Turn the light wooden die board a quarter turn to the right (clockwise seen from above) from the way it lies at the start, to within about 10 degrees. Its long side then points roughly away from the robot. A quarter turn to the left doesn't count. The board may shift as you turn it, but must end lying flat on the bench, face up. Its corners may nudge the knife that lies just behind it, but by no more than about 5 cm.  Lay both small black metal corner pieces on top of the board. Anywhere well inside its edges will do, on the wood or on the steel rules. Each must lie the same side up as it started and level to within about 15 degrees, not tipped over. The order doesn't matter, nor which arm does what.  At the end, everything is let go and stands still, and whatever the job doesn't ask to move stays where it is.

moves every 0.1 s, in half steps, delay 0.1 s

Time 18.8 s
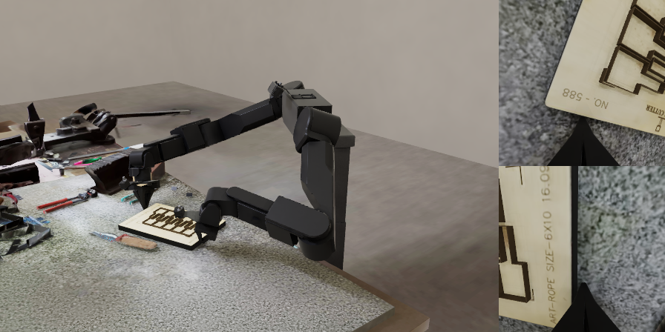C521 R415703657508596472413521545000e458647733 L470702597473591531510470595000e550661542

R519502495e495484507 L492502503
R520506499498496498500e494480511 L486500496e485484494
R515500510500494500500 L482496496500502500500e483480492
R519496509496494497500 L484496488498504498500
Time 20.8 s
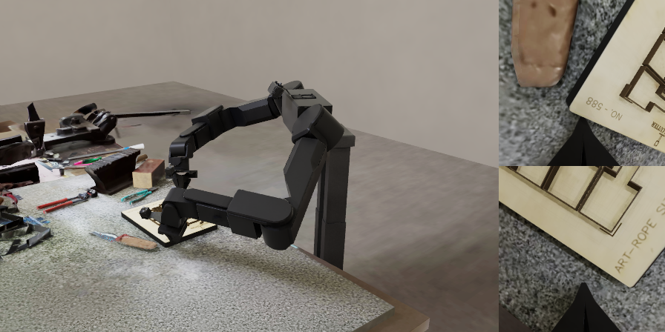C521 R447701679503593464405513527000e470643769 L448702596490593535527469591000e524653545

R574510504497490506500 L456500528498508502500
R575508496497490506500 L458500528498508502500
R575510496499490506500 L456498528497510504500e449480521
R573508486499488506500 L454498528497510504500e447472521
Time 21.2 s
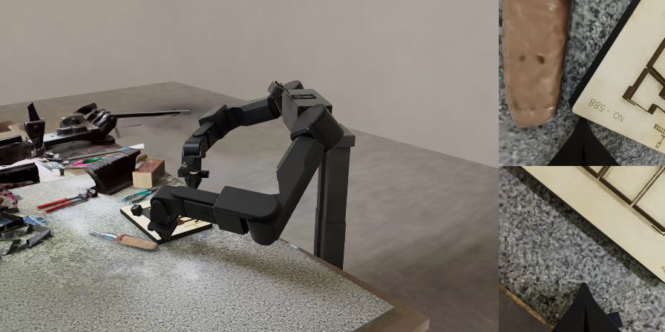C521 R456701680496594465403505524000e473644773 L440703600491594533532471590000e515651549

R571508484497488504500 L456496522496508501500
R568508479499488504500 L454498526498508502500
R568510477499490504500 L455498530497510504500
R569508469499488504500e499538478 L455498532497508504500
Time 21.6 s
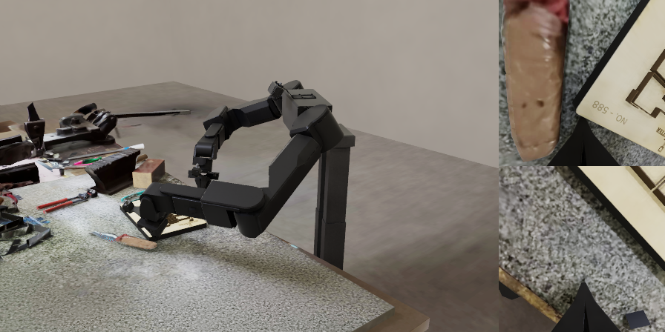C521 R463702679490593466402497521000e473646772 L432703603492595531537474589000e506647553

R572506464499486504500 L459498535497508504500e454478528
R570504459497488504500 L459498537497508506500e453474530
R566504463499488504500 L462498537497510504500
R566506461500486502500 L464498541499510506500
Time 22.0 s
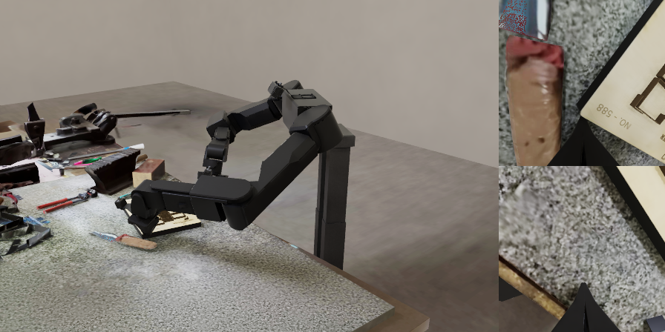C521 R471702674484593468402489516000e472651767 L425703607491595529542477588000e499644558

R564506459502486502500 L465498546499510506500
R556504463502490502500e477514446 L470496544501510504500
R554504463500490500500e477506448 L474498541501508504500
R538500471499490504500 L479498535502506502500e473484522
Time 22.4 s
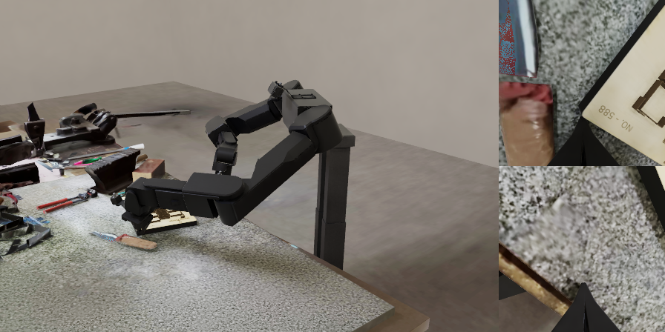C521 R479704669483594471402486512000e469654759 L419703613490595530546478586000e494644563

R526492473497492504500 L484496530502506500500e475480521
R525496481 L489496523
R521496483e482484471 L491496523
R521490495e481474479 L492490513
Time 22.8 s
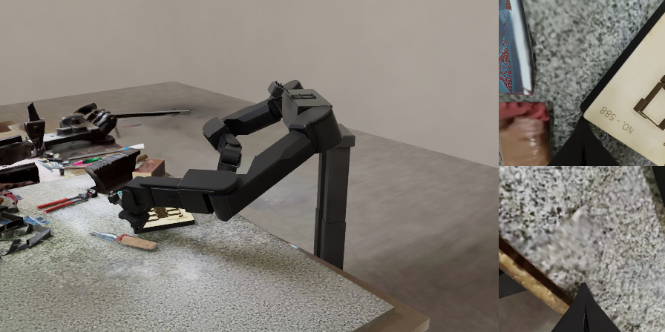C521 R481704666481593470402484511000e466654755 L417703614490595529547478586000e491642565

R522480505500494502500 L489484507
R517466508500496498500 L494460501
R510456512503494494500 L500438498e502460484
R472444526503494494514e491422537 L532424484e531454454
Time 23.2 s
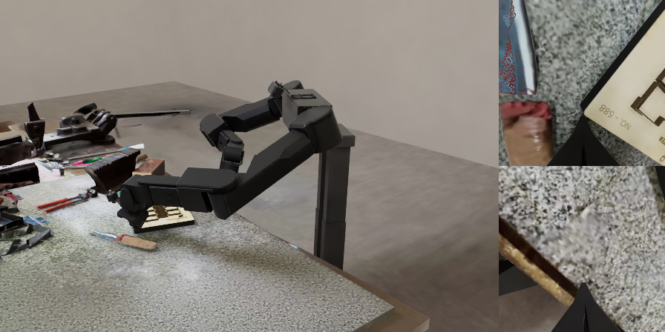C521 R483700668484595473401485508000e465646756 L417698614492595531546476585000e493639563

R442440540501496494513e501402563 L566422465499504504500
R413454557504502499528 L594442461502506502500
R410476556505504495519 L601456467501506504500
R410494554507504493525 L608464476504508503500
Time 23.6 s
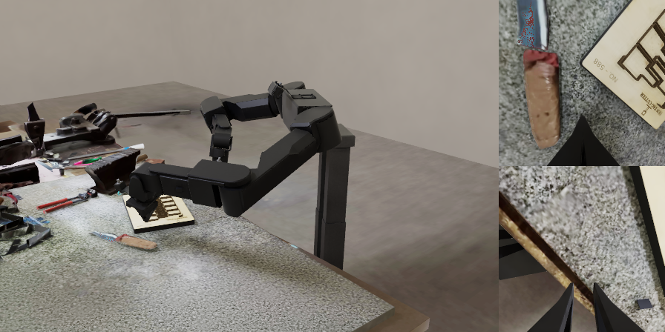C521 R473692678492597475400492501029e466632766 L431687604490595529545478586000e504632551

R404498553506504497516 L616476478504508501500e591470438
R406508554505504495509 L615486471502506502500e594466444
R410518554505504493500 L616490465498508502500
R425528544507506493500 L594486479500506502500
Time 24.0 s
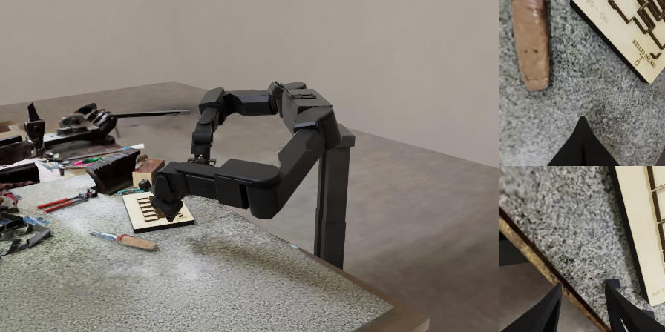C521 R457693689497598479400496498045e469626773 L452684595490595530546477586000e521627540

R443530531507504493500 L578494489
R476530515505500495500 L556500502502506498500
R487524504 L540500505502506498500
R503516494 L521498507
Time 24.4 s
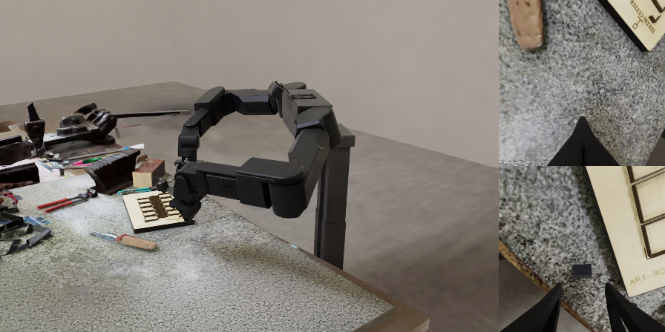C521 R448697694498598482400498501045e470625774 L462683592490595530547478585000e532624536

R507512493 L513500508
R509508491 L511500510
R509508491 L509500509
R509508491 L509500509
R509508491 L509500509
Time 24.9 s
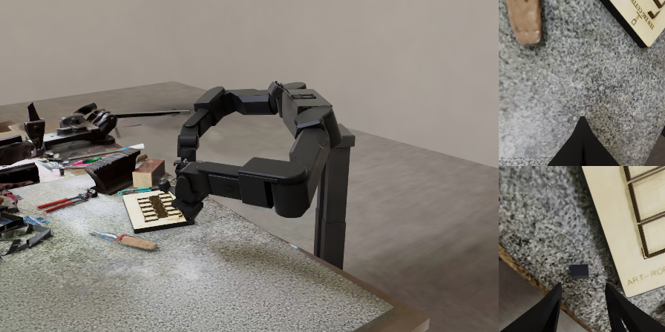C521 R448697694498598482400498501045e470625773 L463683592490595531547477585000e533624536

R509508495 L507500507
R506508499 L504500503
R504504499
hold
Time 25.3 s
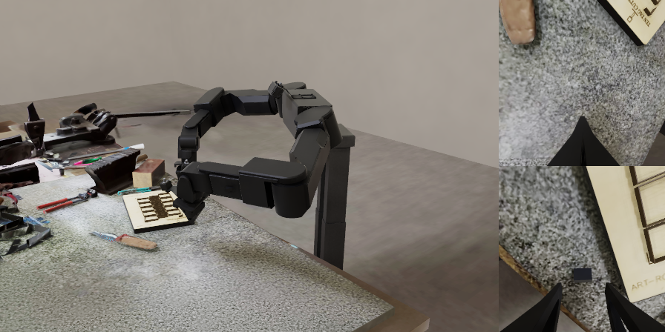C521 R449698693499598482400499500045e469626773 L463683593491595531548477585000e533624536

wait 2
R501512496500498498500
R503524494501494496500
R500530498
R496526501
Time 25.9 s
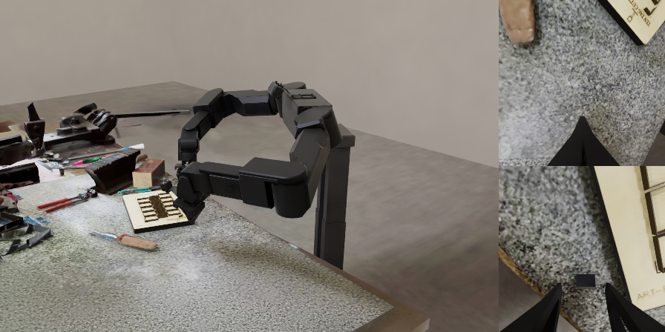C521 R449701692501598482400500497045e469627772 L464683593491595531548477584000e533624536

R495518503
R496514501
R498508502
R496504501
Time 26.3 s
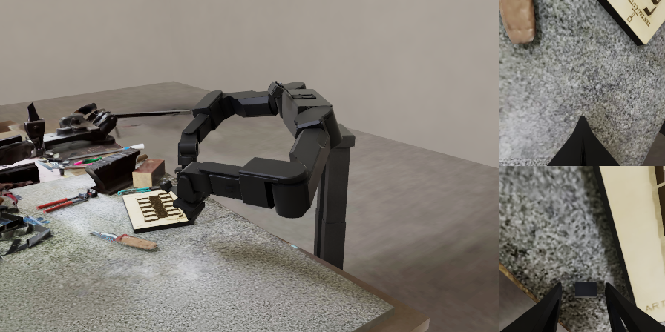C521 R449704692501598482400501497045e468629771 L464683593491595531548477584000e533624536

R495502503
R496502501
hold
R496500501
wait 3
R500500502500498500460
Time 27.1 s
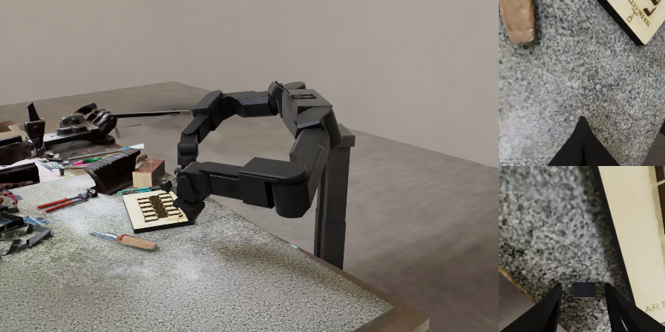C521 R449704692501598483400501498045e468629771 L463683593491595531548477584000e533624536

R500500500500498500460
R498500502500500500470
R498500500500500500481
R498500500500500500481
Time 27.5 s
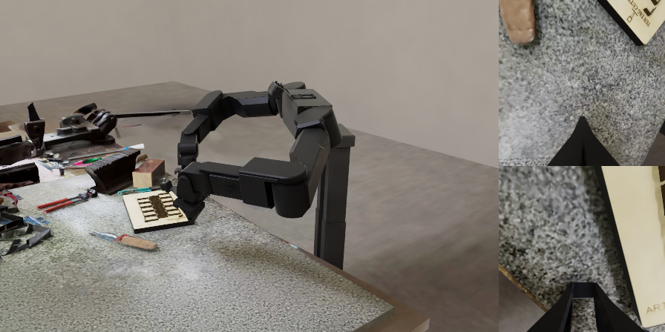C521 R449704692501598483400501497021e468628771 L463683593491595531548477584000e533624536

R498500500500500500481
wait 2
R498488500
R500478500
R486452488498494502490
R471426474497486504490
R435428445497482506490
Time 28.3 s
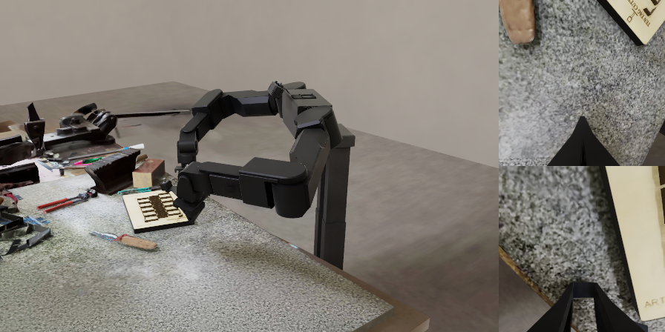C521 R449699692505599484400503492021e466626767 L463683593491595531548477584000e533624536

R410440419495482505490
R395464409497488504490
R390478415497490504490
R390492417497490504490e466510380
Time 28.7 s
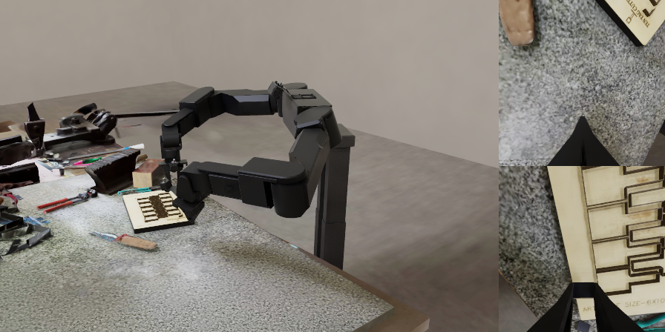C521 R433693676507598484403503476021e459622749 L463683593491595531549477584000e533624536

R388500420497492506490e473516369
R410512431496494501490
R433528455500496500490
R459530478498500498490
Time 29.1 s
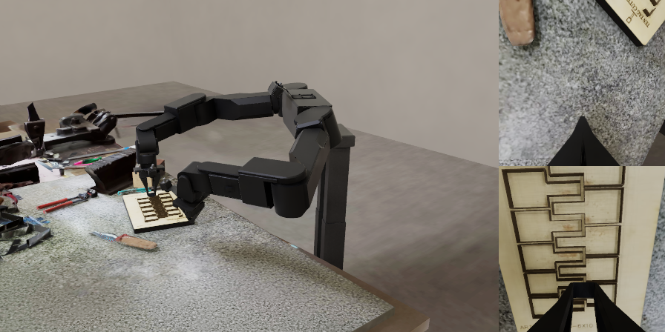C521 R417694661505599485406500465021e454623727 L463683593491595531548477584000e533624536

R477526491498502498490
R490516499
R498506498
R505502495
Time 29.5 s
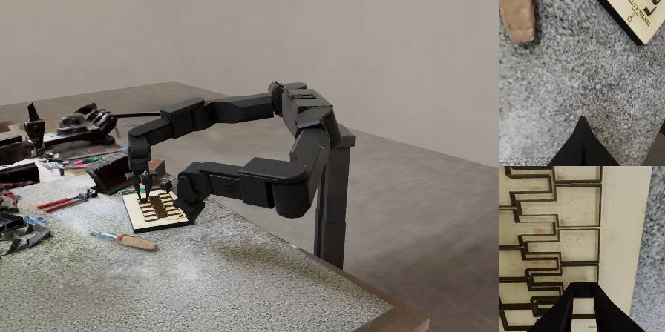C521 R413697661505599485406500465021e454624720 L464683593491595531548477585000e533624536

R507502493
R507502493
R507502493
R507502495
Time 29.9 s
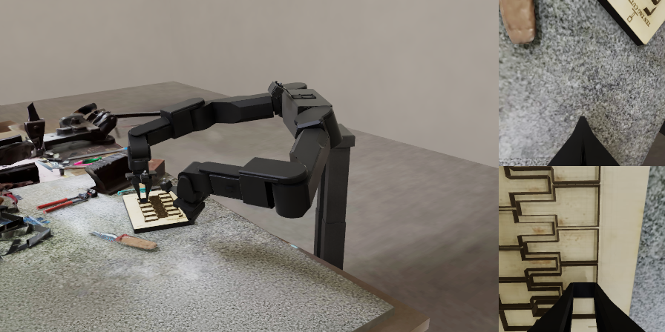C521 R413697660506599484406500466021e454624720 L464683593491595531548477585000e533624536

R505504497
hold
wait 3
R505504497
R509508495498498500490
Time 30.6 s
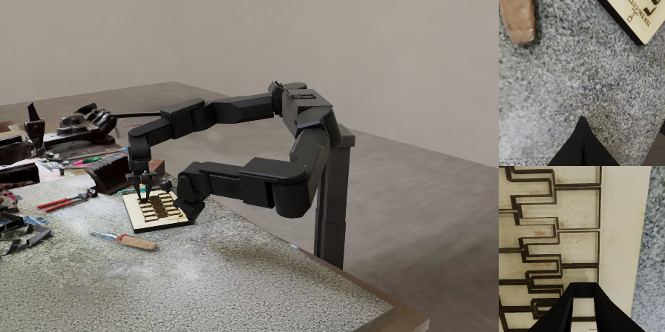C521 R413697660506598484406500465021e454625720 L464683593491595531548477585000e533624536

R508512497
R504514503
R500512502
R498510502
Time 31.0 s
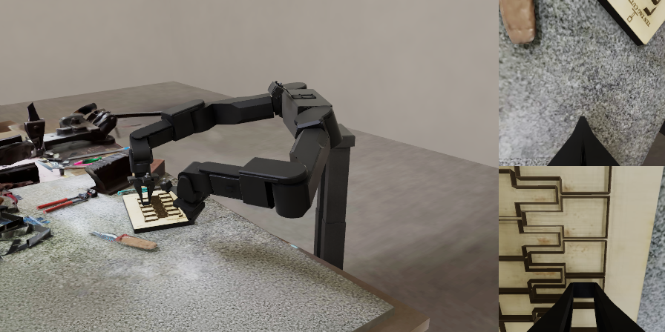C521 R415699659507598483407500464021e454626720 L464683593491595531548477585000e533624536

R497506504
R497504506
R497502504500500502514
R497502504500500502510
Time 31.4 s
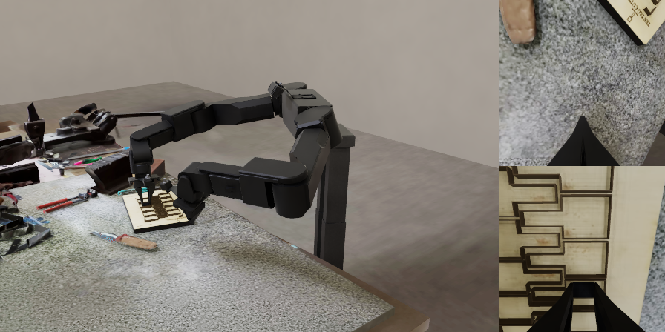C521 R415700659506598483407500464021e454627720 L464683593491595531548477585000e533624536

R500502502500500500508
R497502506
R495502505
R497502504
R497486504
R497472504
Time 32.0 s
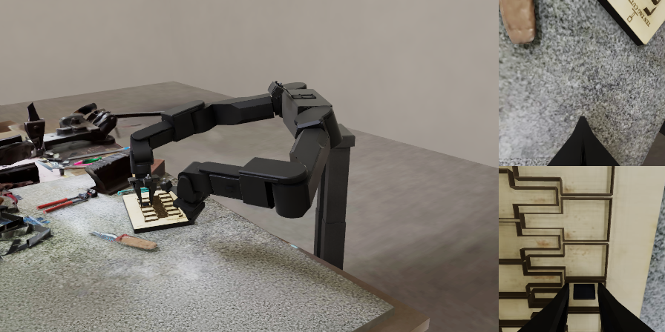C521 R416699658507598483407500464029e454626722 L464683593491595531548477585000e533624536

R499456520500514502500
R503444535502526502500
R516446577501526504508
R527456597501528504508
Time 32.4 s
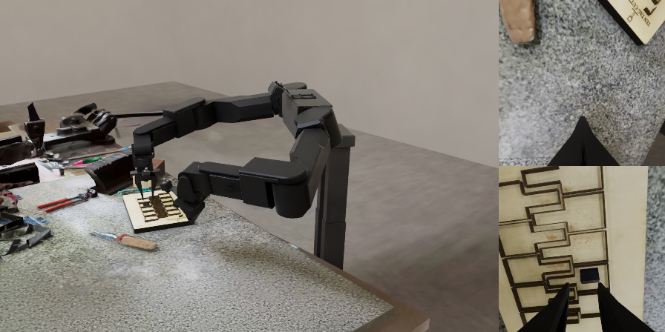C521 R416692665504598482402501482032e455625734 L464683593491595531548477585000e533624536

R546472607500522502510
R546480601500518502506
R550488594500518502506
R548498593500520500500
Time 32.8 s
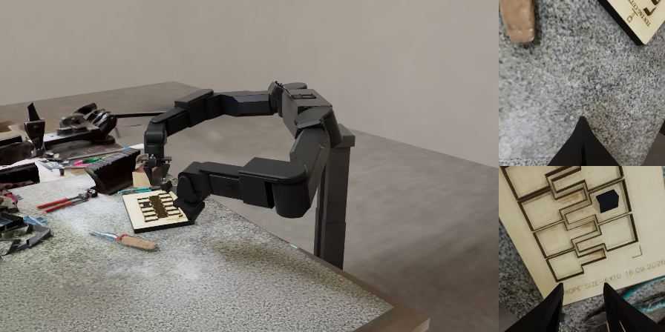C521 R423689687500598482400500502043e462623759 L464683593491595531548477585000e533624536

R547512597500524500500
R547530597500528498500
R542540573500524498500
R530540547500520500500
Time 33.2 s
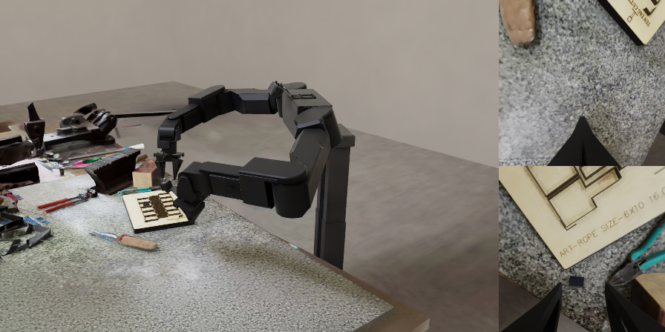C521 R430694707496598483403500524044e471624775 L463683593491595531548477584000e533624536

R518530519500510500500
R513524506500504498500
R504512503
R504506503
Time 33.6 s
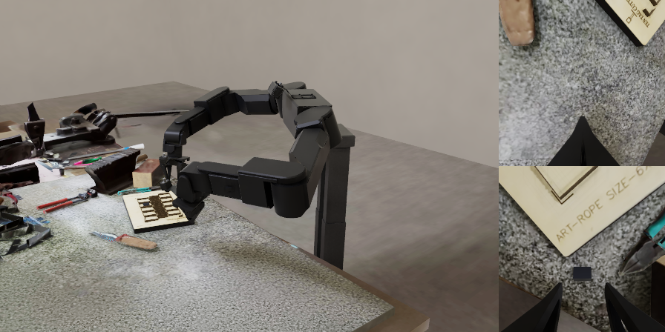C521 R432698709495598483404501530044e474626780 L463683593491595531549477584000e533624536

R502504502
R502504502
R502504502
R502504502
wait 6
R500512498
R501524494
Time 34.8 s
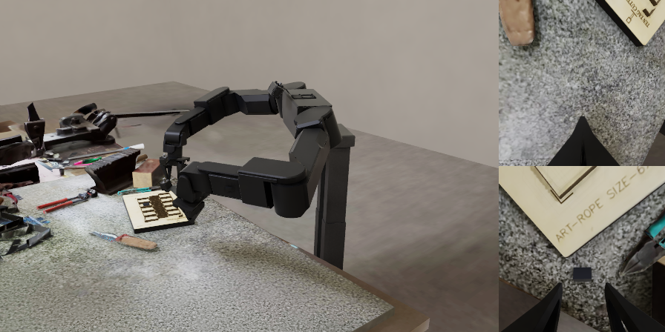C521 R432699709495598483404500529044e474627780 L463683593491595531549477584000e533624536

R501530494
R501528494
R495518491
R495512491
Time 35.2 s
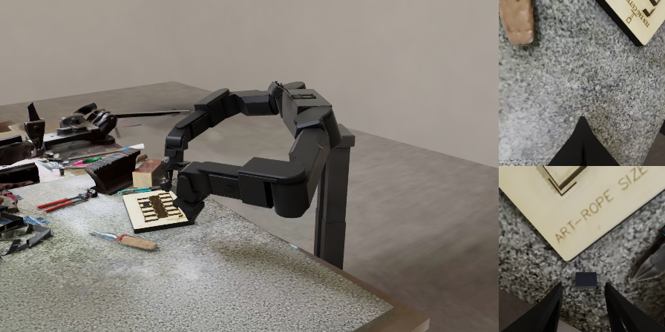C521 R433703709495598483404501529044e474628779 L463683593491595531549477584000e533624536

R495508491
R495506493
R495504493
R495502493
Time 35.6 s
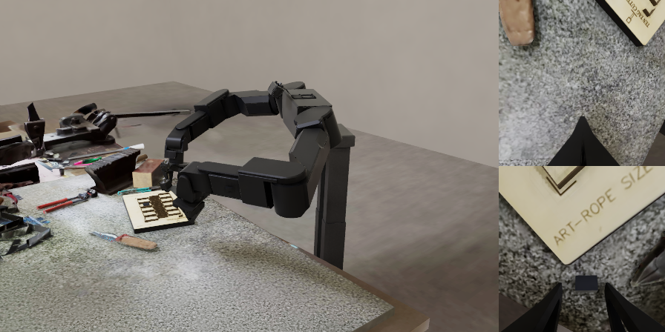C521 R433704709495598483404501530044e474629779 L463683593491595531549477584000e533624536

R495502491
R495502491
R497502494
hold
hold
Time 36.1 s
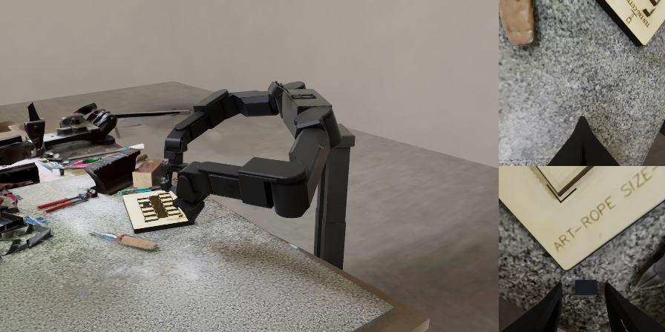C521 R432704708495598483404501529044e474629778 L463683593491595531549477584000e533624536

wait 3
R500500500500500502460
R500500500500500502460
R502500498500498500471
R502500500500498500481
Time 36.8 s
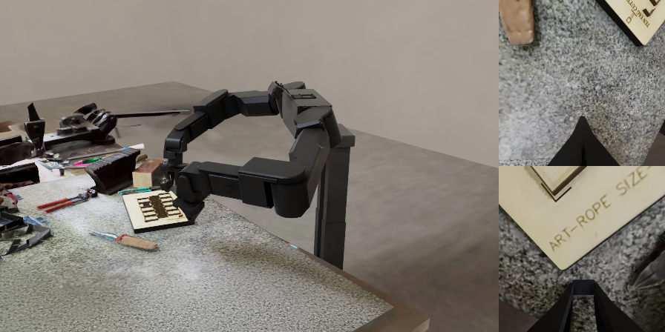C521 R432704708494598483405500530021e474629778 L463683593491595531549477584000e533624536

R500500498500500500481
R502500498500500500481
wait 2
R500488500
R500476500
R490450487498486502490
R480426469497470504490
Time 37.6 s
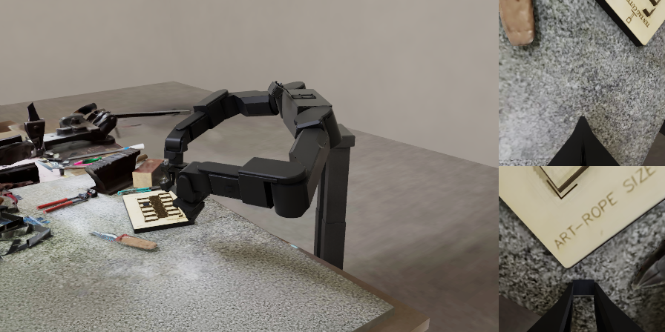C521 R435703708498599484403503525021e472628776 L463683593491595531549477584000e533624536

R448420436497466508490
R430436406497466506490
R424462391497468504490
R419476394499472506490
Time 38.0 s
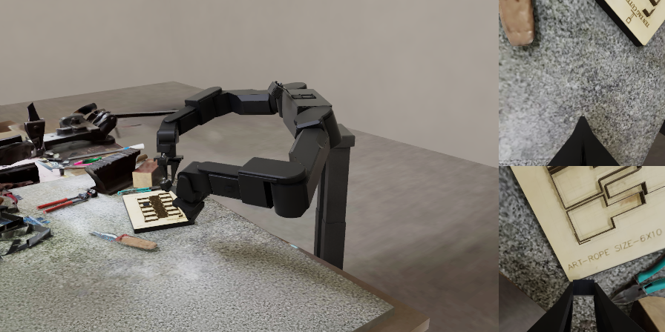C521 R429693694502598482400502499021e466624766 L463683593491595531549477584000e533624536

R418492404499472506490
R418502404499470504490
R429510428501478504490
R442510452501484504490e485512399
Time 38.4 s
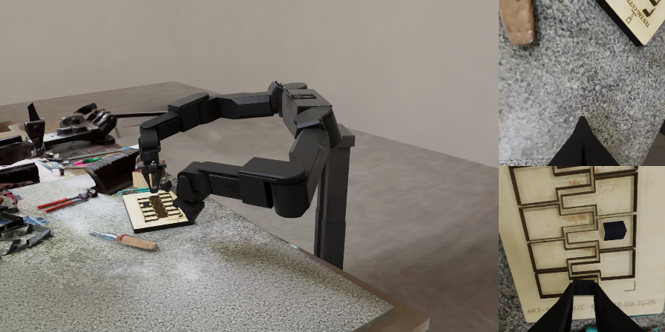C521 R417695671506598483405501469021e456624738 L463683593491595531548477584000e533624536

R461506487498492502490e497512451
R473508494494504501490
R489512509
R497506504
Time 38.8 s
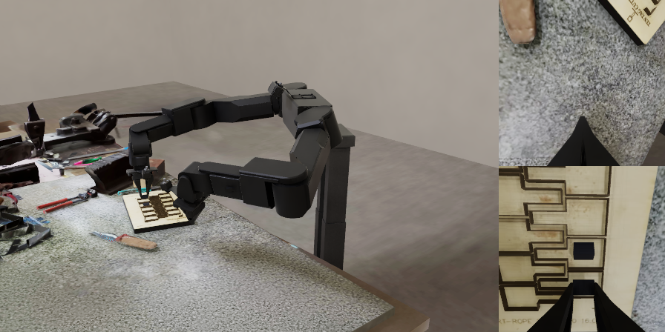C521 R412697668506599484407499463021e454625727 L464683593491595531548477585000e533624535

R496498499
R496496499
R496496499
R496496499
hold
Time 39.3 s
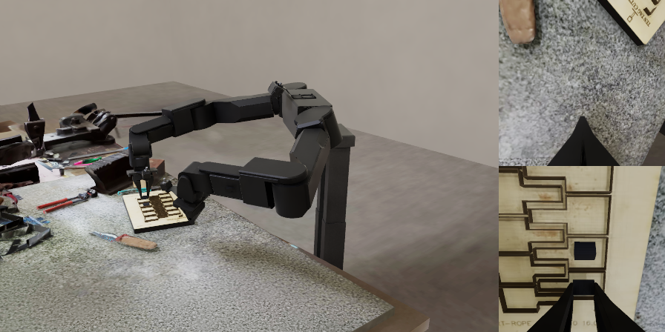C521 R412696668506598483407499463021e454626727 L464683593491595531548477585000e533624536

hold
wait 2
R495506503502500498490
R493510505502502498490
R492514503
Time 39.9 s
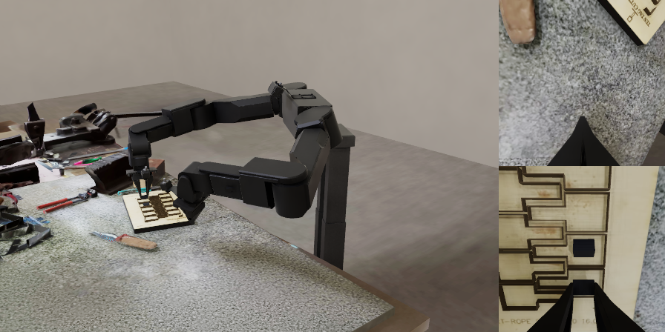C521 R410697670506598484406500465021e454626727 L464683593491595531548477585000e533624536

R501518496
R505518493
R505514493
R503508492
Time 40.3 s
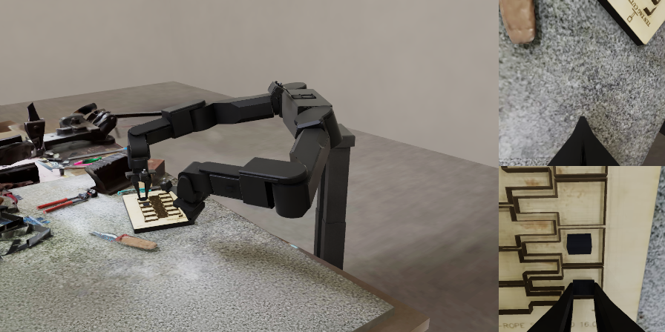C521 R410699670506599484406500465021e454627726 L464683593491595531548477585000e533624536

R503504492 Le498492500
R503502492500498500514 Le498492500
R503502492500498500510
R503502492500498500508
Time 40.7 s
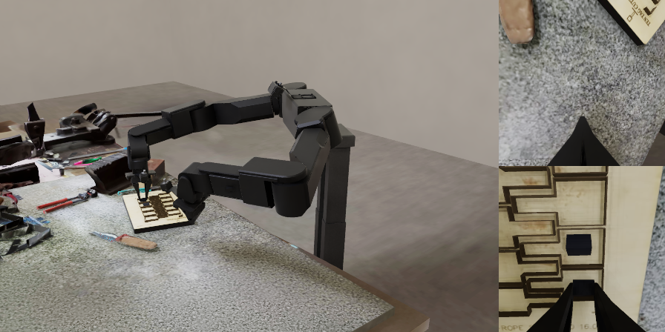C521 R410700670506598484406500466029e454627726 L464683593491595531548477584000e533623536

R503502492
R503502496
hold
R500486500
